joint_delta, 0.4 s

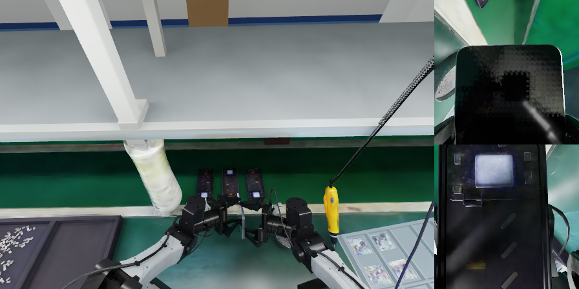R joints 15 54 21 6 -48 102, 224 -39 171, 38 88 -30, -60 -2 -80, 97. L joints -29 72 23 28 34 -110, 256 -20 154, 41 -86 -30, 59 0 81, 80. Camera -54 38 839, 68 1 -74, 0 -100 -2

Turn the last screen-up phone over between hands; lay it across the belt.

R501497499510513509467 L502501501497500502485
